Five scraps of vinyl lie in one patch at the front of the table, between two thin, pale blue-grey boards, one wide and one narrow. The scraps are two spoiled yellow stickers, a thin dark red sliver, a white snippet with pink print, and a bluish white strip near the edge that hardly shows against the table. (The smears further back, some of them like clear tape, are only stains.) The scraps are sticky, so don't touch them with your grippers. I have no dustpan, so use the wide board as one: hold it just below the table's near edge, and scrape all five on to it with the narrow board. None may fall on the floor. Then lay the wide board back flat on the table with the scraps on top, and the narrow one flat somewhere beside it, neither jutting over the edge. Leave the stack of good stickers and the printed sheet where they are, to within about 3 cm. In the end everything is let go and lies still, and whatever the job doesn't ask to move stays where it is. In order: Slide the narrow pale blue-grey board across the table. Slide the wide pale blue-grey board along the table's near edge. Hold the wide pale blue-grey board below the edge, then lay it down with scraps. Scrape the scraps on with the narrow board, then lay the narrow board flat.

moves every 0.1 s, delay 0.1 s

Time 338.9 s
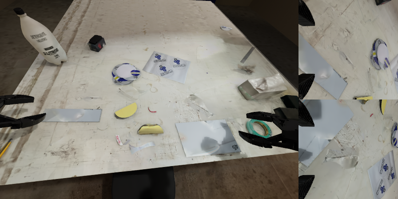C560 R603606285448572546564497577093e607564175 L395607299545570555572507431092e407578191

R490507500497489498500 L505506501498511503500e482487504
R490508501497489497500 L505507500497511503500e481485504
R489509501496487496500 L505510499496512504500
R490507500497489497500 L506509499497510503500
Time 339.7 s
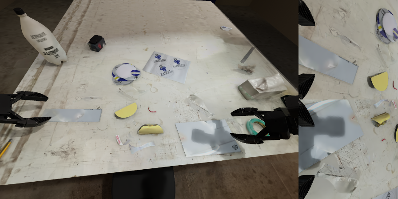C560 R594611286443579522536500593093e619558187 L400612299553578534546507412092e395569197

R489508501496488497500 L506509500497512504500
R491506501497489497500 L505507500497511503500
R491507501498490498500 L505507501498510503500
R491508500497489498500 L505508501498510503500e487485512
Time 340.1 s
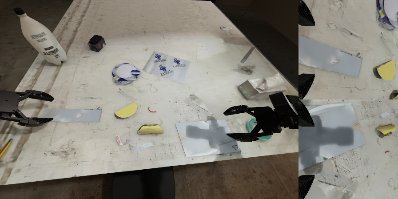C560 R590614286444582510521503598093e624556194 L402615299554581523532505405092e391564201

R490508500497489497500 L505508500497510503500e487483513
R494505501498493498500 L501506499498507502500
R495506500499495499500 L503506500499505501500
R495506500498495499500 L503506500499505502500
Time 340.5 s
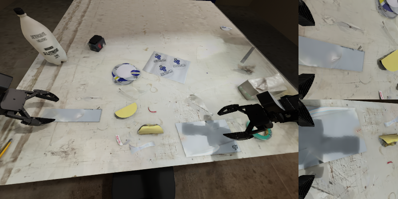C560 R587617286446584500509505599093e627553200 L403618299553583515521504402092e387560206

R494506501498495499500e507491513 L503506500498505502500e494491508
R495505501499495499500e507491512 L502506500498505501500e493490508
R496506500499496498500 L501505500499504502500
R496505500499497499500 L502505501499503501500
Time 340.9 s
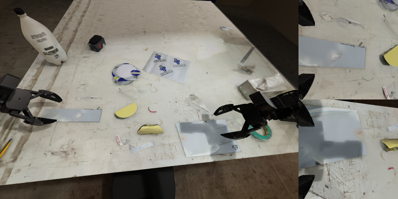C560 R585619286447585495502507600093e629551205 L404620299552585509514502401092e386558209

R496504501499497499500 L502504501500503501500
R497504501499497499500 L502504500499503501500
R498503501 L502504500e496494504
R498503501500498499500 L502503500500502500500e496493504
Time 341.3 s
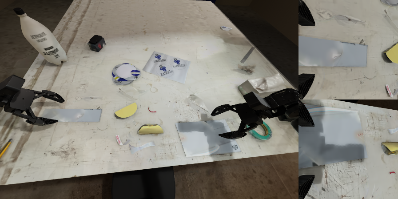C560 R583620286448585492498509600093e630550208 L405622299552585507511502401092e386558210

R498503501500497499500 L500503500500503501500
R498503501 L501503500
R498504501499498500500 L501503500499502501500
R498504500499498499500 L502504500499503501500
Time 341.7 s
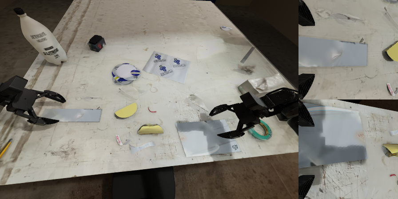C560 R582622286449586490495509599093e630550209 L405623299551586505508501400092e385556212

R498503501499498499500 L503504500
R497503501500497499500 L502504500499502500500e497495505
R498503501 L502504500499503501500e497494505
R498503500499498500500 L500503500
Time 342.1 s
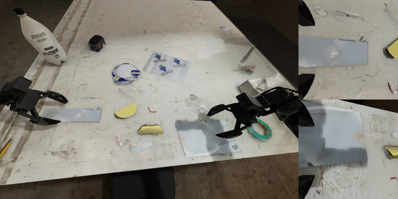C560 R581623286450586488492510599093e630550212 L406624299551586502504500400092e385556213

R499503501 L501502500
hold
hold
hold
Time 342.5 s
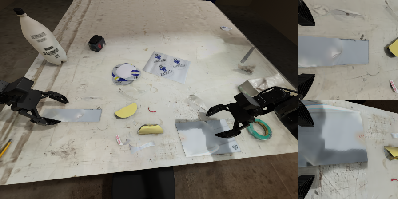C560 R580624287450586486491510599093e630550213 L406625299550587501503500400092e385555214

hold
R501501499500499499500 L500502499
R502502498 L500503498
R502502498500498500500 L500503496
R502502498 L499502497
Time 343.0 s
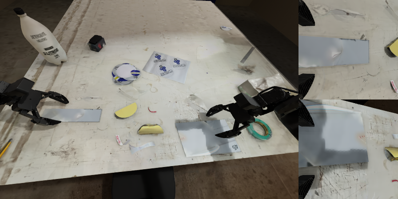C560 R581624286451586486489510599093e630550213 L407626299550587502503500400092e385556214

R502504499 L499502498
R501504499 L500504499
R500503500 L500503499
R500503500 L500504499e498497502
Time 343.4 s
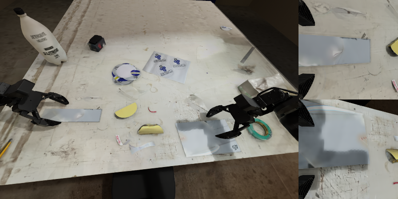C560 R581625286451586485488511599093e630550213 L406626299550587502503500400092e384555214

R500505501 L500505499e499497503
R500504500 L499503499
R499504500 L500502500
R500504501 L500503501
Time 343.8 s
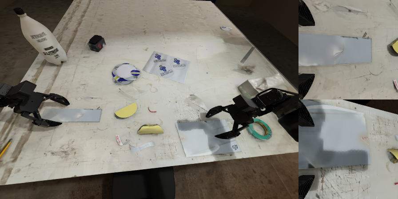C560 R581626286451586485488511599093e630550214 L406628298550587501503500400092e384555214

R500503500 L501503500
R500503501 L501503500
R499504500 L501504500
R499504500 L501503500
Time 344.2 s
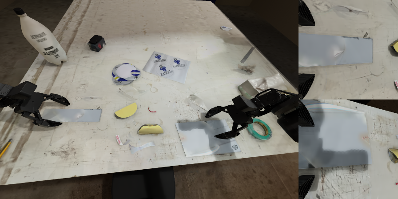C560 R581627286451586485488511599093e630551214 L406629298550587502503500400092e384555214

R500504500 L501503500
R500504501 L501504500
R499503501 L501503500
R499503501 L501503500
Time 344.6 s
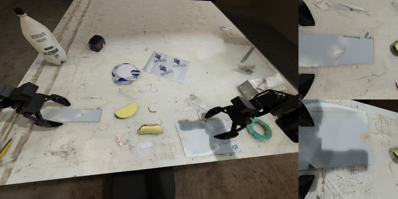C560 R581629286451586485488511599093e630551214 L406630298550587501503500400092e385556214

R500505500 L500504500
R500504500 L501503500
R499504500 L501503500
R500505500 L501504500
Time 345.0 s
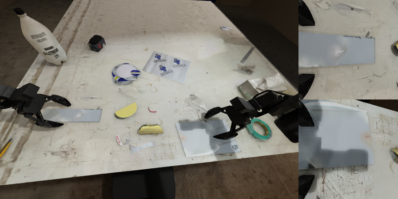C560 R581629286451586485488511599093e629552214 L406631298550587502503500400092e385556215

R500500500 L500500500
R500500500
hold
hold
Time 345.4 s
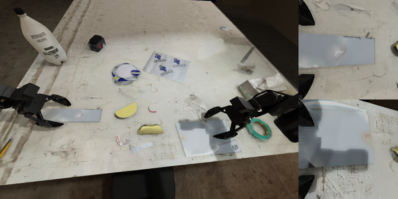C560 R581630286451586485489510599093e629552214 L406631299550587502503500400093e385557215

hold
R500502500
R500504500
R500500500
R500500500
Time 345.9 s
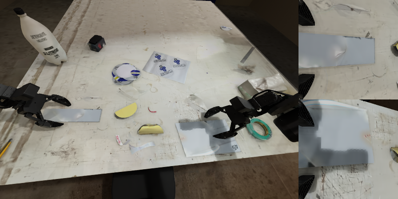C560 R581630286451586485488510599093e629552214 L406631299550587502503500400093e385556215

hold
hold
R502500497 L500497500500500500485
R504501494 L501496500500500500485
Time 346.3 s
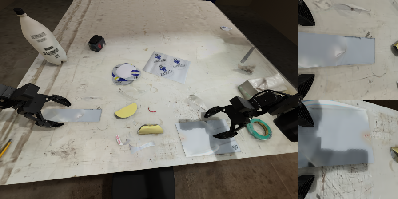C560 R581630286451586485489510599093e629552214 L406631298550587501503500400092e385556215

R505502492 L502497500501500500468
R506502492 L502499500501500500474
R504502493 L501501497500500500482
R502502495 L501504494499499500491
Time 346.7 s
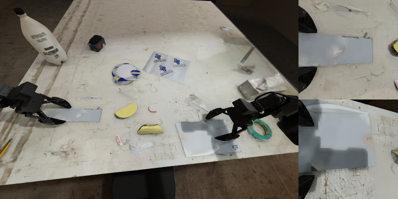C560 R583630284451586486489510599093e630551212 L406629299550587502503501400068e384555214

R501502495 L501504489499498500491
R501502495 L501504485499498500491
R501502494 L501503482
R501502494 L501502482499499500490
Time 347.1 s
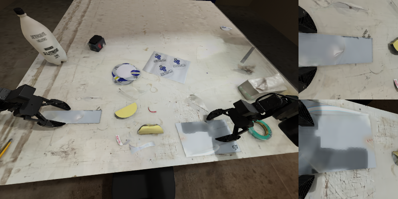C560 R583630283451586486489510599093e630550211 L407629295550586503505501400068e383553210

R500502493 L501504483
R500502493 L502505483500498500490
R499503493500501500500 L502505483
R500503494 L502505480498498500490
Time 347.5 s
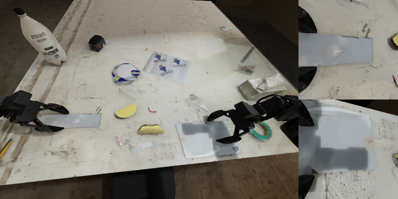C560 R583630281451586486489510599094e630550209 L407629290550586505507502400068e381550204

R500503493 L501504480
R500503493 L501504481499499501490
R500503493 L501504479499498501490e501497480
R500502492499501500500 L502505477e503500480
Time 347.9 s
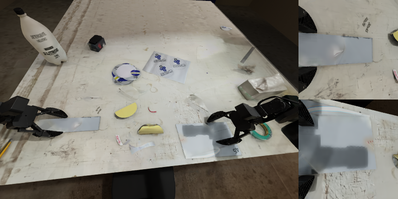C560 R583630280451586487489509599094e630550207 L407629284550587506509502400068e380547199

R501502492 L501504482499498499490
R501502493 L500503482499498500490
R501502493 L501503482499498500490
R501502493 L501503481499498500490e506502480
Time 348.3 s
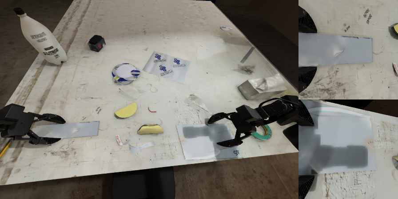C560 R584630278451586487490509599094e630550206 L408629278550587506511501401068e381547192

R500502493 L502504480500497500490
R500502493499501500500 L501504482
R500502493 L501504482499498500490
R501502493 L501503482
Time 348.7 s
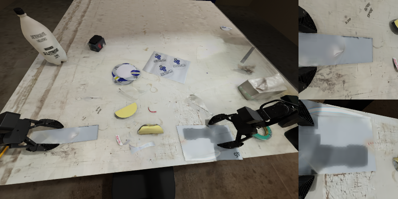C560 R584630277451586487491510599094e630550204 L408629273549587509514502401068e384548185

R501502493 L500502481499498500490
R501502493 L501504482499497500490
R500502493499501500500 L502505483
R500502493 L502505482499498500490
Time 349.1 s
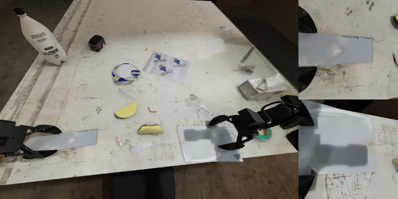C560 R584630275450586487491510599094e629550202 L408629267549587509516501401068e386548179

R500502493 L503508476499497500490e512503477
R501502493 L504507478499497499490
R501502493 L503507479
R501502493 L501505478498498500490
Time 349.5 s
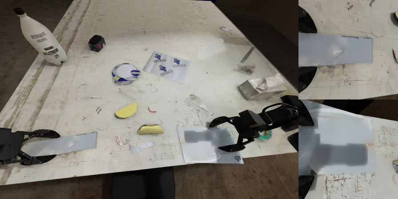C560 R584630274450586488492510599094e629550200 L409629262549586512519503402068e389548173

R500502492500501500500 L500505477498497500490e511499482
R500502492 L502506476498497500490
R500502493 L501506479
R501503494 L500506477498498500490e511498483
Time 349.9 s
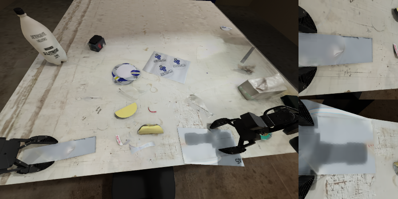C560 R584630272450586488493509599094e628550198 L409629257549586512521502402068e392548168

R501502493 L502506477498497500490
R501502493499501500500 L502505479498498500490
R500502494 L501504484
R500502495 L501507478e512498484
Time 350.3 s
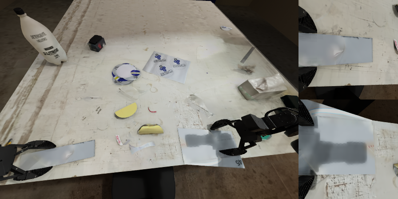C560 R584630271450586489493509599094e628550196 L410629252549587513523502403068e395547164

R501502494 L503507480499497500490
R501502494 L501506485
R501502494 L501506484
R500502494 L500505483
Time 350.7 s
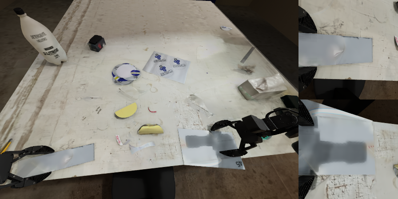C560 R584630270450586489494509599094e628550195 L410629248548586515525503403068e399547159

R500502495 L500505483497498500490
R500502495 L499504484e507497492
R500502495499501500500 L499503486
R501502495 L499503489
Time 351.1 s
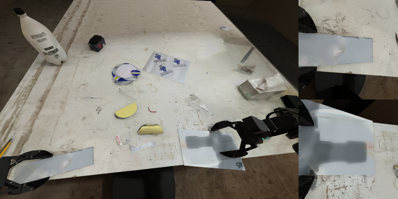C560 R584630269450586489494509599094e628549194 L410629244548587514526501403068e400545157

R501502495 L500504489499499500490
R501502496 L500504491
R501502496 L500503491499498500490
R501502495 L499503491
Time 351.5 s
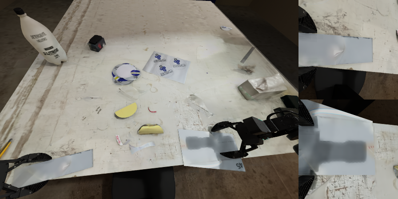C560 R585630268450586489494509599094e627549194 L410629242548587514527501404068e402545155

R501502495 L499502491
R500502496 L499501492
R500502496 L499501492
R501501496 L499502493
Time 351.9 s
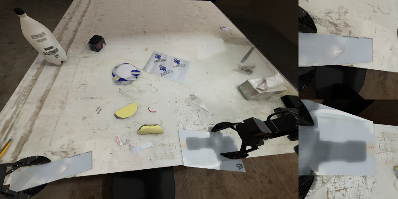C560 R585630268450586489494509599094e627549193 L410629239548587514528501404068e403544153

R501501496 L500503494500499500490
R501501496 L500503495
R500501497 L500503495
R500501497 L500503494
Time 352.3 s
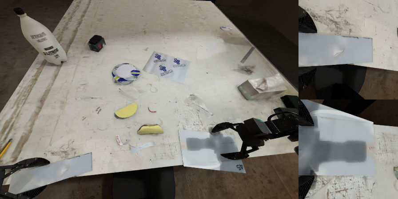C560 R585630267450586489494510599094e627549193 L410629238548586515528501404068e404543152

R500501497 L500503492
R500501497 L500502492499498500490
R500501497 L499502494
R500501497 L499502497
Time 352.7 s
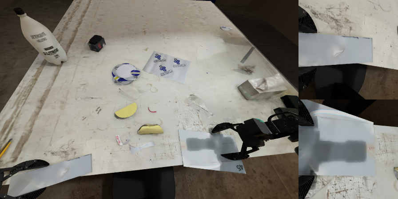C560 R585630267450586489495510599094e627549192 L410629237548586515529501404068e405543151

R500501498 L499502498
R501501498 L499502498
R500500500 L500500500500500500490
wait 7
L500500500500500500517
L500500500500500500517
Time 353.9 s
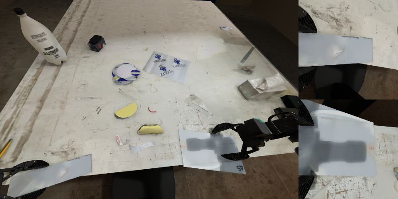C560 R585630267450586489495510599094e627549192 L410629236548586515529501404069e405543151

L500500500500500500514
L500500500500500500506
hold
hold
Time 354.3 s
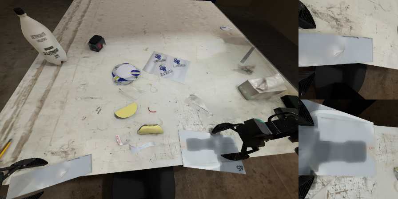C560 R585630267450586489495510599094e627549192 L410629236548586515529501404084e406543151

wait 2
R501494501501500500500 L500500500503500500500
R502489502 L500499499507500500500
R502486504 L499500498507500501500
R503486502505500501491 L499500497507500501500
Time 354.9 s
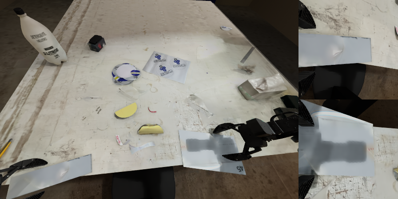C560 R586628266450586488494510599093e626549191 L411629236548585520529507404084e408543149

R503486499509501502491 L499499497509501500500
R505486496509501503493 L499499496510501500500
R503490499506501502500 L498500497507500501500
R504491497507501501500 L499499497507500501500
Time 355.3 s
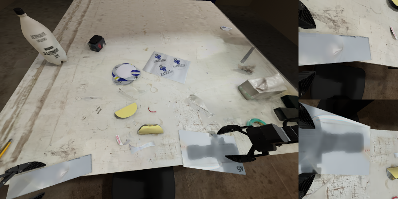C560 R587623265448585496495501600085e623549183 L411628235548583530527518406084e412543146

R504490495511501502500 L499498498509501501500
R505489492512501503500 L498499496509500500500
R504492495509501502500 L498500497507500500500
R505492495509502502500 L499500498507500500500
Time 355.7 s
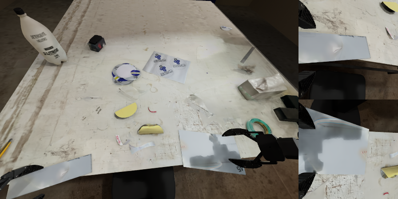C560 R588620262445583508495488599085e618549174 L411628234548579539526529408084e416544144

R506490494511502502500 L499498499509501501500
R507490492511502503500 L499499498510501501500
R506492495508501502500 L498499499508500500500
R506492495508501502500 L498499499508500500500
